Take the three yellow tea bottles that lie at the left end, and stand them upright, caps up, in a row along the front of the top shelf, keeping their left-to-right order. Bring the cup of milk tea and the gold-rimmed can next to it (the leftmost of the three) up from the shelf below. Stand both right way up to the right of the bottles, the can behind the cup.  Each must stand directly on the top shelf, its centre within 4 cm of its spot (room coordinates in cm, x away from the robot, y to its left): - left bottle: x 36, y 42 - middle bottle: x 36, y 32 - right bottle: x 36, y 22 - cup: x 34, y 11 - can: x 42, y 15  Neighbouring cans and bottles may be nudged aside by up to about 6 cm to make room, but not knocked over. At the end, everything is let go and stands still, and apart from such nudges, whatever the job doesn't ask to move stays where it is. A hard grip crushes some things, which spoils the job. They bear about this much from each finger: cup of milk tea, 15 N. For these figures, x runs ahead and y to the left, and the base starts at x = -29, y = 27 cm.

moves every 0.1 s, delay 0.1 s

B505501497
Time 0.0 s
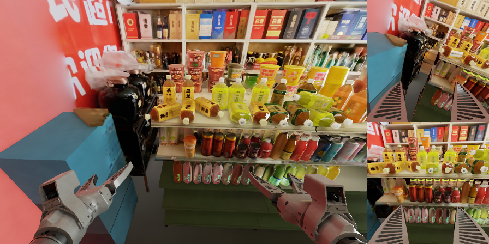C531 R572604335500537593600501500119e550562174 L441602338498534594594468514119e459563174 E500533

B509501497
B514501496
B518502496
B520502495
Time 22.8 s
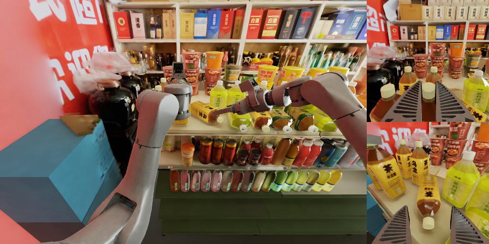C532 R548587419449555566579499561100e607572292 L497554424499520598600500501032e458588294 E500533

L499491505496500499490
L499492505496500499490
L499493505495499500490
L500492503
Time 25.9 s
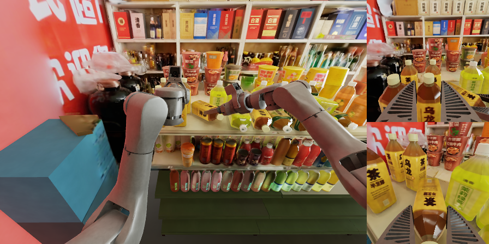C532 R538594432454554571583498556081e595575299 L496559414504523597600501495059e453591289 E500533

R490504491498505500490e491507497 L498531482499504501506
R491504490498510500490e482512497 L499534478501507500506
R489504488498511500490 L497540475501508500500e449511455
R490505490498506500490 L497532482499505501500
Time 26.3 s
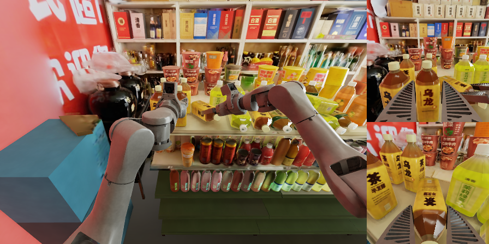C532 R536594430462554575589498546080e590578298 L496568407513519597599500487064e440597276 E500533

R491508492 L496532483499505501507
R497509495 L498535479501507499507
R500509495e512499496 L496542475501507500500
R500508496e514497497 L496533483499504501500
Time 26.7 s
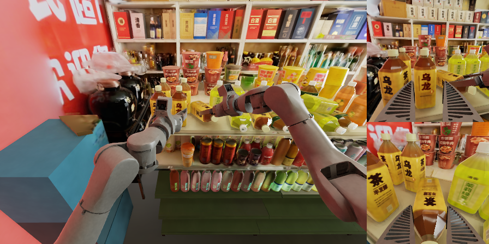C532 R533595429465555576590499543080e585581298 L495577399522516596598499478070e426598262 E500533

R501501500500500500521 L497534486499504501505
R501499500501500500522 L498537485500506500505
R500500500500500500516 L496547482499506501500
L497536487498503502500
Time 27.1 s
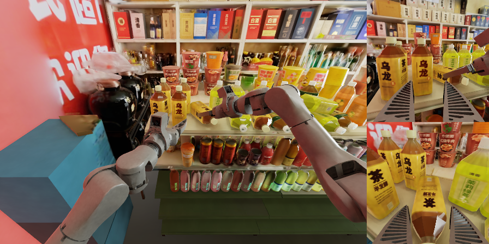C532 R533596428464555576590499543098e589580297 L495587394530513595595498470073e416595251 E500533

R505501493500500501500e516498494 L498537491497503502500
R509498488e523499488 L500541493498505501500
R517496489502501500500 L499548492498505501500
R510499491 L498535493498502501500
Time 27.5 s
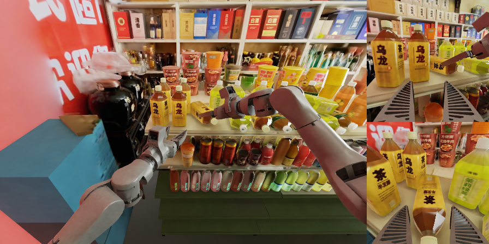C532 R535595426464554576590500544099e593580294 L496599391536513593593498464073e412593245 E500533

R508503486504500502489 L500535496497502502500
R510503480507500504489 L503540498496503502500
R512509474508500504500e528516450 L502546499496503502500e505503498
R509510481505500502500e520509465 L501531500498502502500e505503498
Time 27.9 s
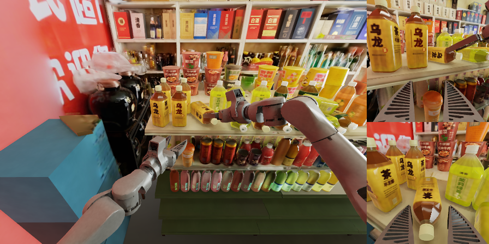C532 R539593420462546580590500543087e600584284 L496612390539516591592498461073e411593243 E500533

R508510482505500502491 L501532500497502501500
R509505480507500503490 L503538500497503502500
R508510476507500504500 L503543501497504502500
R505510483505500502500 L501530500498502502500
